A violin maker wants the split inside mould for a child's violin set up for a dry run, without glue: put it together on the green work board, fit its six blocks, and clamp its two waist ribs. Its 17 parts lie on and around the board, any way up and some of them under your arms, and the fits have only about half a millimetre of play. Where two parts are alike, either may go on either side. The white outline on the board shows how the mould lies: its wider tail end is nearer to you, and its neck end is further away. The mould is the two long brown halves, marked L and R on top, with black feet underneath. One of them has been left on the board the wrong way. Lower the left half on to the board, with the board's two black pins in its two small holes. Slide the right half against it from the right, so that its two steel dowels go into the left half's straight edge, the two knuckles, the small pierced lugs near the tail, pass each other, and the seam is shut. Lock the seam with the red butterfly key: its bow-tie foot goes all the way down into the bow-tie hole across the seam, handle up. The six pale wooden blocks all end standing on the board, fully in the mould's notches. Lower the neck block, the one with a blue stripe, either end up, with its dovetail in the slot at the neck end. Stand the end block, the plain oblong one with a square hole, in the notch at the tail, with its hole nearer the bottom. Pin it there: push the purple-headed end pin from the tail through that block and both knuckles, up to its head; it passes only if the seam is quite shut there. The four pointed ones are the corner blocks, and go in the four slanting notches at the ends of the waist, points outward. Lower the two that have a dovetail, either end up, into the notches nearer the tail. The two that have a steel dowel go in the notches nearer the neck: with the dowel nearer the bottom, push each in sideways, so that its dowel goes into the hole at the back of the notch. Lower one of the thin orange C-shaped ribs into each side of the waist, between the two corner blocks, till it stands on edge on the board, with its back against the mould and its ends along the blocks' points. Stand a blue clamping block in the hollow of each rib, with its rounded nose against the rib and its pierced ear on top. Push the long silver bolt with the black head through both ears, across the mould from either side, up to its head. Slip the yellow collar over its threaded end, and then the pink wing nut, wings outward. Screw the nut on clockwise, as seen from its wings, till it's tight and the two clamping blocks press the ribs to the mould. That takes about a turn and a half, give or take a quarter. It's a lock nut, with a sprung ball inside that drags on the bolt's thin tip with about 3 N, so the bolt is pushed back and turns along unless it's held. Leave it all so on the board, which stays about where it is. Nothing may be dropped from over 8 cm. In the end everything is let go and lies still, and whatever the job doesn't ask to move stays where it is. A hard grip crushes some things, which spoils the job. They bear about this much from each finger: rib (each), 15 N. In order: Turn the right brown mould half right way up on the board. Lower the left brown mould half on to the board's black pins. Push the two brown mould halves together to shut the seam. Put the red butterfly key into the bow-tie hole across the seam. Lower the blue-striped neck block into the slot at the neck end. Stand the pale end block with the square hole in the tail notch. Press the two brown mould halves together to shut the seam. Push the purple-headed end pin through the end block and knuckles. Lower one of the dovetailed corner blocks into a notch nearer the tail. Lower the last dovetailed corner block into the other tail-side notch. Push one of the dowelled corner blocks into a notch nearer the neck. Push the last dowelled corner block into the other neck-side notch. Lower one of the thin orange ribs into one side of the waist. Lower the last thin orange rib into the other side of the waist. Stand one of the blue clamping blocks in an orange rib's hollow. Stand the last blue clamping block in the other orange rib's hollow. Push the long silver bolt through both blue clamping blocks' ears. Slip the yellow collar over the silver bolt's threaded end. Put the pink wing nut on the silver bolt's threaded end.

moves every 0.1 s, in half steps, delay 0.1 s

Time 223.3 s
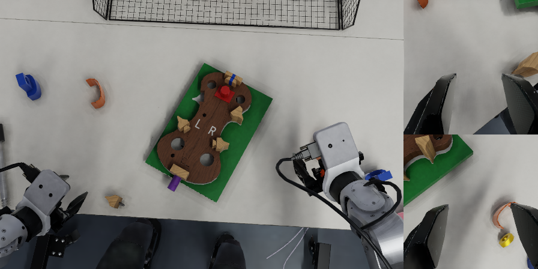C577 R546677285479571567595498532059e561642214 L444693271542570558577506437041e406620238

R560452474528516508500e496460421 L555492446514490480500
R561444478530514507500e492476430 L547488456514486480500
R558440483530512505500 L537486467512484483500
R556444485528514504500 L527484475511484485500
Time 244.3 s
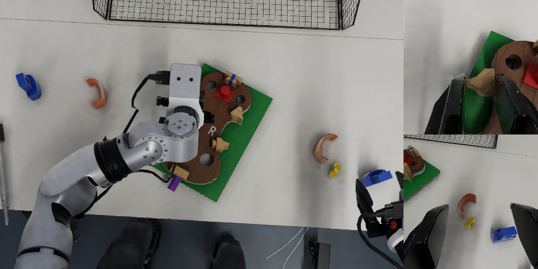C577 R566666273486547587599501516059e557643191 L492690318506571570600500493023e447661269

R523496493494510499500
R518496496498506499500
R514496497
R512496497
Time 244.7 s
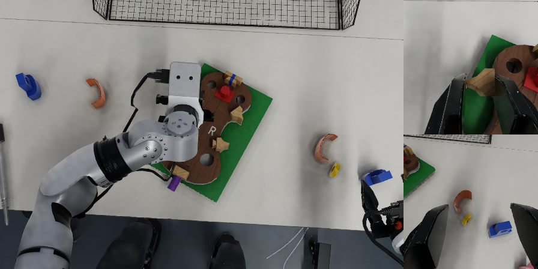C577 R567666273488549586599502513059e557642191 L492690319506570571600500492023e447661269

R512496497
R512498497
R510498498
R506498501
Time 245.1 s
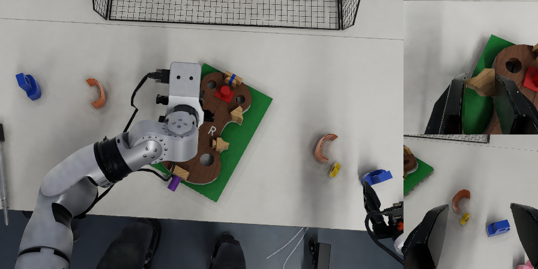C577 R568666272489549586599501512059e557642191 L492690318506571571600500492023e447661269

R504498501
hold
hold
hold
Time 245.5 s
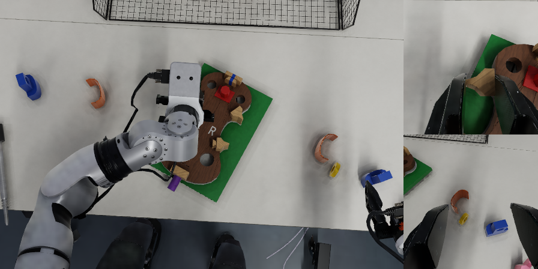C577 R568666272489549586599501512059e557642191 L492690318506571570600500492023e447661269

L501506498500498500490
L503512497500496500490
L501510498
L500508500
L498508500
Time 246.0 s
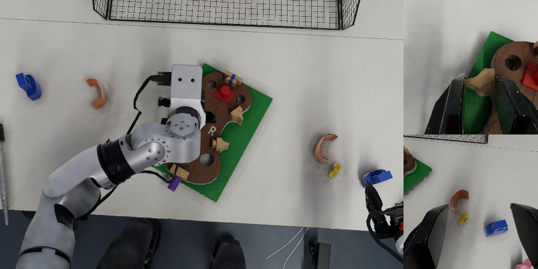C577 R569666272489549586599501512059e557641191 L492692318505571570600499494023e448662268

L500508500
L500508500e506514492
L502506500e506514492
L496502501
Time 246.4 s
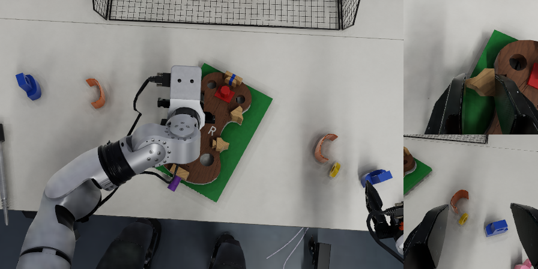C577 R569666272489549586599501512059e557641191 L492693318504570571600500495023e448663268

L500500500
hold
hold
hold
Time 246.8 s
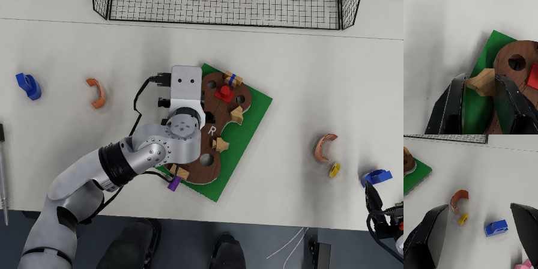C577 R569666272489549586599501512059e557641191 L492693318504571571600500494023e449663267

L501500498
L503500497
L507500496
L512500497
L514500497
L514500499
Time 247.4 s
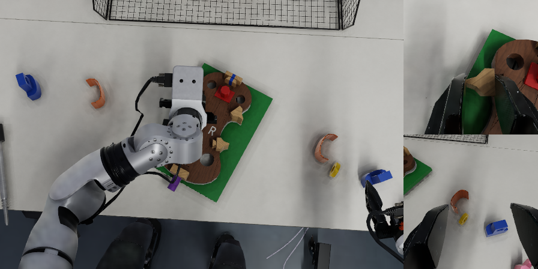C577 R568666272489549586599501512059e557641191 L493693318504571570600500495023e450663267

L514500499
L514500499
L512500497501502498490
L512500497
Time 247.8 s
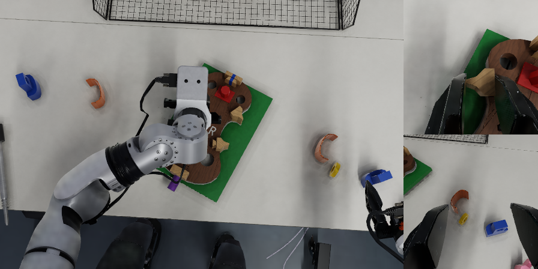C577 R568666272489549586599501512059e557641191 L495693318504571570600500495023e451663267

L510500498
L510502498501500498490
L506502499
L504500499
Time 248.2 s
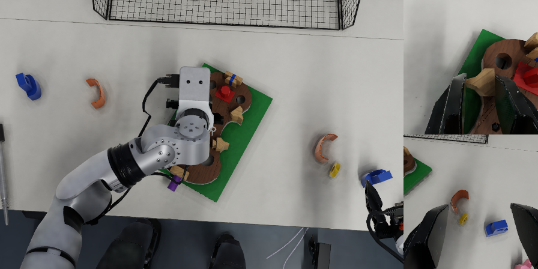C577 R568666272489549586599501512059e557641191 L496693318504570571600499495023e452663267

L506500499
L505502497
L503502497
L500500500
L500500500500500500490
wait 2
L500500500500500500523
L500500500500500500523
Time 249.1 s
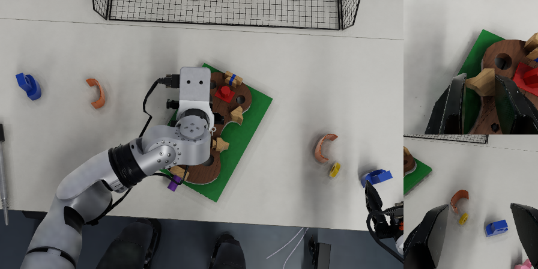C577 R568666272489549586599501512059e557641191 L496693318504570571600499495025e452663267

L500500500500500500516
hold
hold
hold
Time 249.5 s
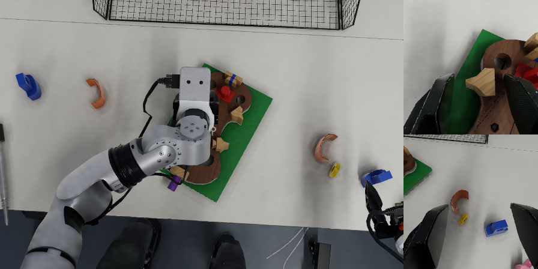C577 R568666272489549586599501512059e557641191 L496693318504570571600499495044e452663267

hold
L498484490
L496468482
L479456480497498497500
L459454483494494493500
L437466494494488493477
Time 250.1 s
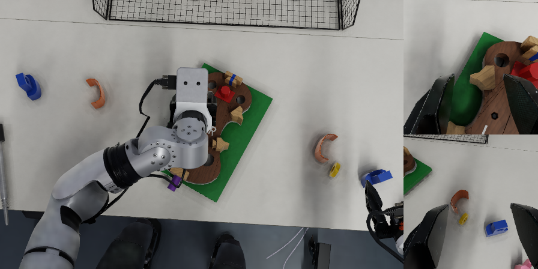C577 R568666272489549586599501512059e557641191 L492687316503571571600499497044e448663267

L428478500494486493477
L426488507494484493486e460514487
L424494507497484495500e461518482
L422496510499484496500
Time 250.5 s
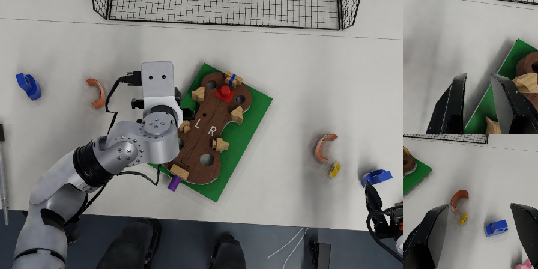C577 R568666272489549586599501512059e557641191 L481685316499573568600496505021e441664266

L414496512504484499500
L444496507502490500500
L445500502502490500500
L443504501502490501500
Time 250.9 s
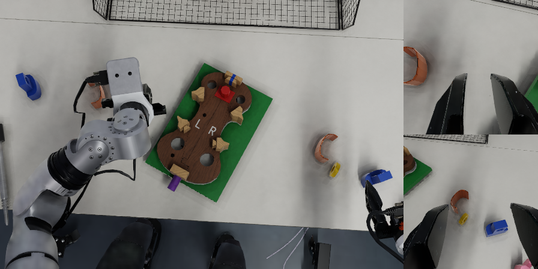C577 R568666272489549586599501512059e557641191 L468685318493572569599496514021e433666263

L431508502503486503500
L447504502502490501500e479510480
L455502502502490501500e486512483
L459500501503492503500
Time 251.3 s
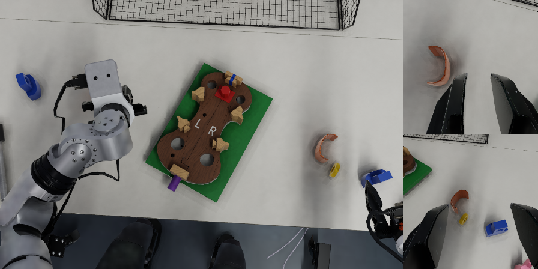C577 R568666272489549586599501512059e557641191 L457687317487572568598498521021e429666260

L464500502503494503500
L467500501503494503500
L473500500503496503500
L475502500503496503500
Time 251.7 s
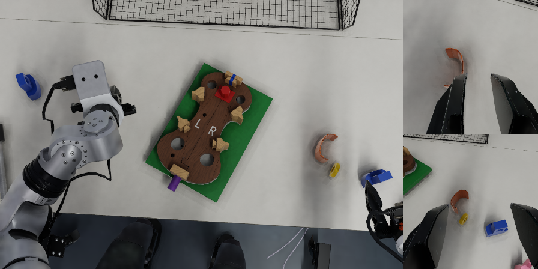C577 R568666272489549586599501512059e557641191 L453688317484572568597499524021e427667258

L476502502503496503500
L478500501503494503500
L478500501503494503500
L484500500
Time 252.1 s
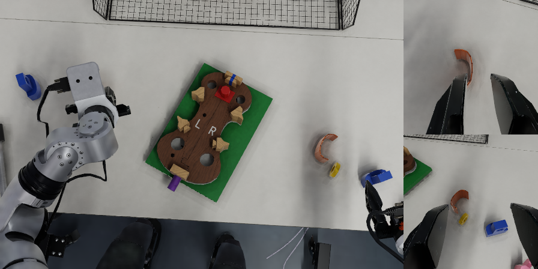C577 R568666272489549586599501512059e557641191 L450689317482571568597500525021e426667257

L488498501
L492498502
L492498502
L492498502
L492498500
L494498499
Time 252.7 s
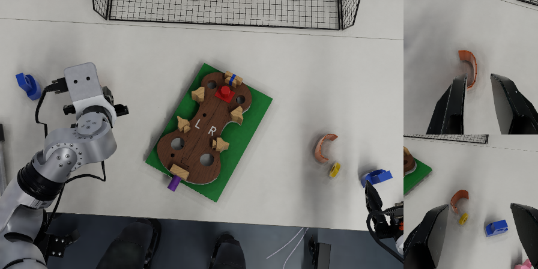C577 R569666272489549586599501512059e557641191 L449689317481570568596500526021e425667257

L496498501
hold
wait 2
L498514509
L496528517500502498500
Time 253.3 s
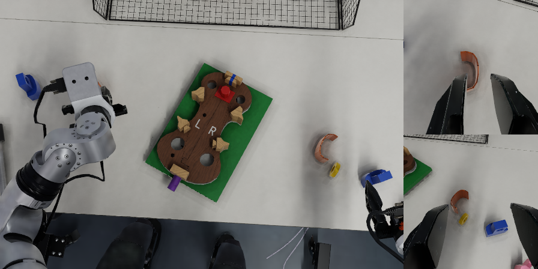C577 R569666272489549586599501512059e557641191 L449688318481570569596500527021e425667257

L496536519
L498536517
L499530513
L500526510
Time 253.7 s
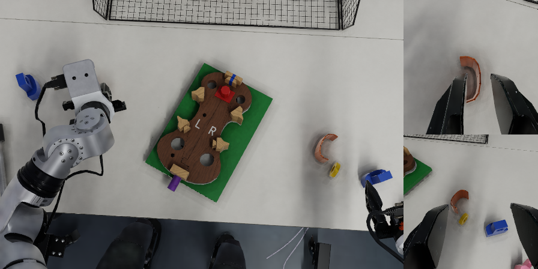C577 R569666272489549586599501512059e557641191 L447694321481570569596500526021e425668257

L502522508
L502520508
L504516507
L504516507
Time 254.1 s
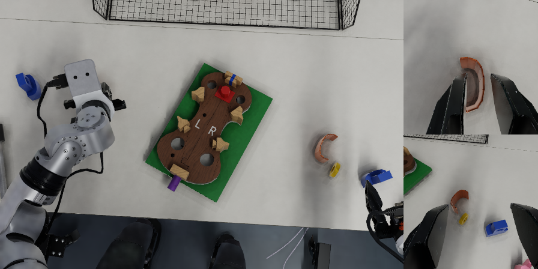C577 R569666272489549586599501512059e557641191 L447697322481571568596500526021e426668257

L504514509
L504512507
L505506505500502500484
L506504501500502500484
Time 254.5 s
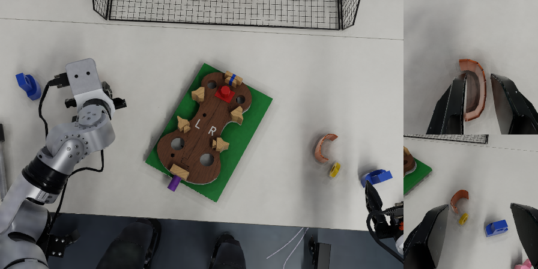C577 R569666272489549586599501512059e557641191 L446699324481571568596500527017e426668257

L506502501500502500493
L506502501
L506502499
L506502499
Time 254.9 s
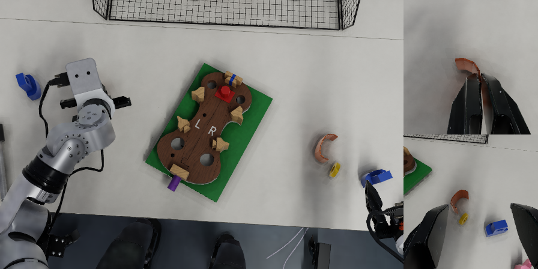C577 R569666272489549586599501512059e557641191 L447699324481570569596500526003e427668257

L506502499
L506502499
L504500499
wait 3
L502486500
L504470499
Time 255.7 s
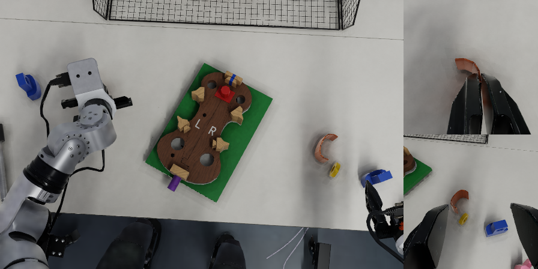C577 R569666272489549586599501512059e557641191 L447699324481570569597501525003e427668258

L518454496501506498500
L525446494501510498500
L548452487501522498500
L564462483500530500500
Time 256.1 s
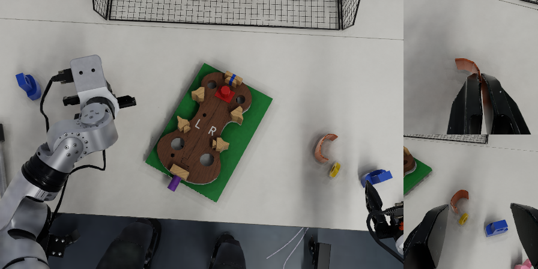C577 R569666272489549586599501512059e557641191 L452691322487570570598500518003e427667259

L552476486500524500500
L558480484498526500500
L565480481498530500500
L559482482500528500500e525506509
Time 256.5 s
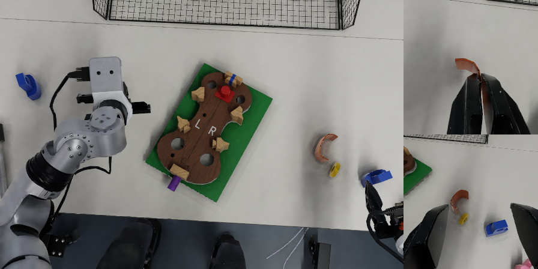C577 R569666272489549586599501512059e557641191 L461688320497570571600500504003e429666261

L561484482500528500500e528506508
L566478483500530498500
L549478489500524502500
L558482483498528500500
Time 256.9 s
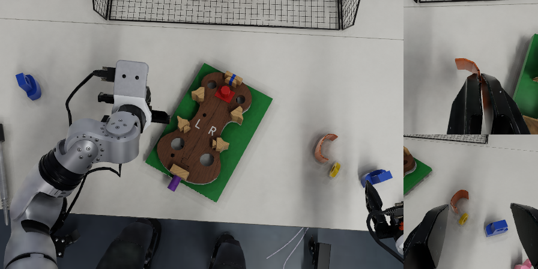C577 R569666272489549586599501512059e557641191 L474684316512570570599500484003e434665263

L565484479498530500500
L559484482498526500500
L552488484498524500500
L546492485498522500500e528498508
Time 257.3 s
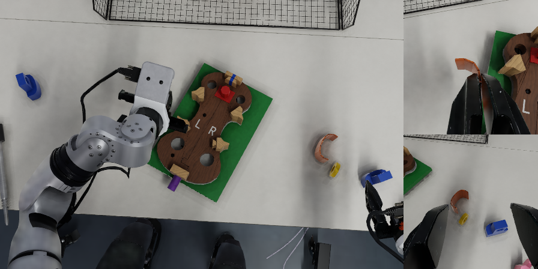C577 R569666272489549586599501512059e557641191 L484681313522570568595501469003e438664266

L542492486498520499500e528500506
L533490490498516499500
L516488500500508500500
L518496498500508500500
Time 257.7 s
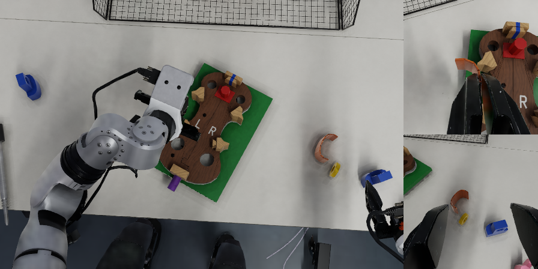C577 R569666272489549586599501512059e557641191 L490680311529571564591500459003e442664267

L518502496500508500500
L518504496500508500500
L516504498
L516504500500504500500e520508497
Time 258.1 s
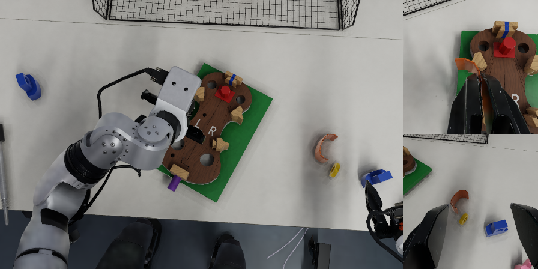C577 R569666272489549586599501512059e557641191 L494680310533571562589500454003e443663267

L516502500500504500500e519508495
L505500503
L495500505
L497498505
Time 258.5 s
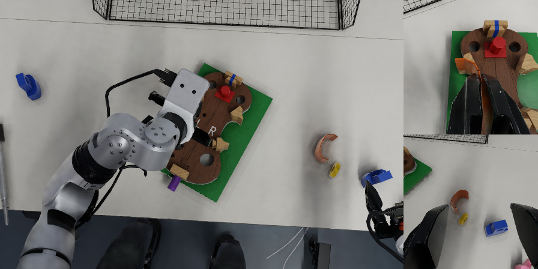C577 R569666272489549586599501512059e557641191 L496681309534571561587500451003e446664267

L499498504
L499498502
hold
hold
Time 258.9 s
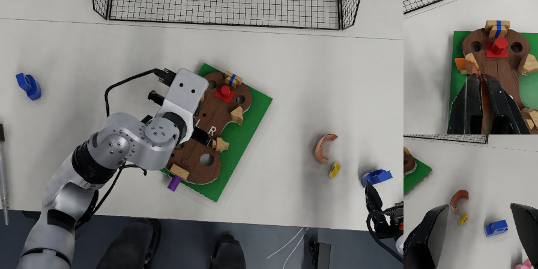C577 R569666272489549586599501512059e557641191 L496681309534571561588500452003e446664267

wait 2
L500500502498500500500
L500502502495498503500
L500504502491498504500
L502506500489500505500
L500510498491500504500
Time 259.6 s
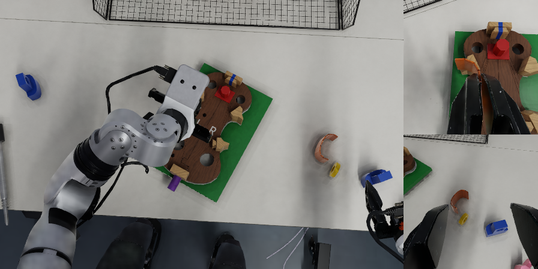C577 R569666272489549586599501512059e557641191 L496681310532573560588500453003e447663267

L500512498
L501510498
L501508498
L502506500e509508496
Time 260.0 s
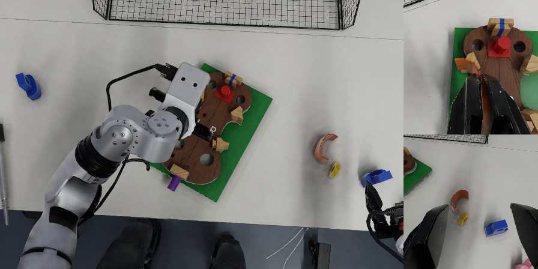C577 R569666272489549586599501512059e557641191 L496682310531575558588499453003e447662268

L500506502e509508496
L497504505
L494504508
L499504502
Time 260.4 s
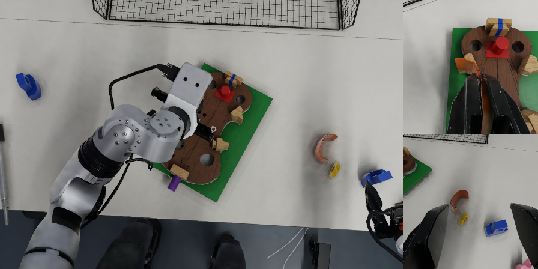C577 R569666272489549586599501512059e557641191 L496682310531576558588499453003e449663267

L500502502502500500500
L500500500506500499500
L498500499509500496500
L497502497509500496500
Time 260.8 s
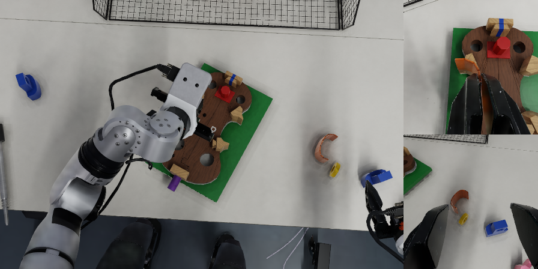C577 R569666272489549586599501512059e557641191 L496683310532574559588499453003e448664267

L496502499511500495500
L498504500508500498500
L496506501
L498506499
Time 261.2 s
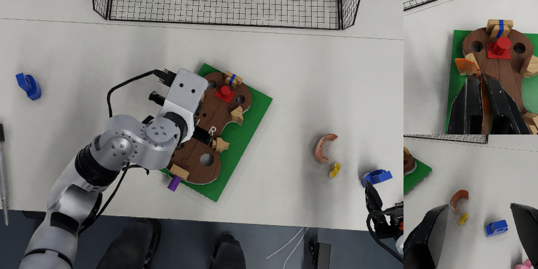C577 R569666272489549586599501512059e557641191 L496683310534571562588499453003e447666265

L498506499
L498504500
L498504500
L498504500
